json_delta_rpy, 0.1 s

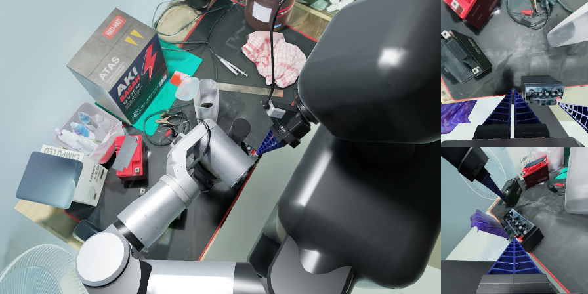R 168 -54 95, 37 81 -46, 65 -57 -50, 0. L 246 74 123, 14 -2 -99, -12 -99 0, 8. Camera 132 225 1010, 14 -25 -96, -86 -51 1

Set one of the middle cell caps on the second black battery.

{"left": {"position": {"x": 8.1, "y": 11.1, "z": 0.2}, "grip": 0.02}}
